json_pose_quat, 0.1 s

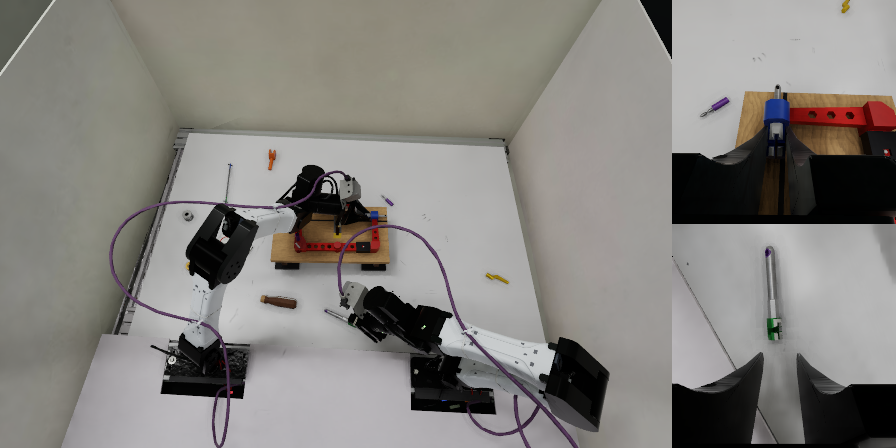R 109 -82 54, 28 58 -77, 90 -44 -1, 31. L 396 -83 101, 6 -98 -21, -100 -6 0, 16. Camera -108 -23 984, 47 2 -88, 5 -100 0
{"right": {"position": [0.109, -0.082, 0.054], "rotation": [0.183, -0.797, -0.497, -0.289], "gripper": 0.031}, "left": {"position": [0.396, -0.083, 0.101], "rotation": [0.431, 0.568, -0.532, 0.457], "gripper": 0.016}}

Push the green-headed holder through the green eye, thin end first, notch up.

{"right": {"position": [0.110, -0.071, 0.062], "rotation": [0.198, -0.783, -0.503, -0.308]}, "left": {"position": [0.396, -0.084, 0.101], "gripper": 0.000}}
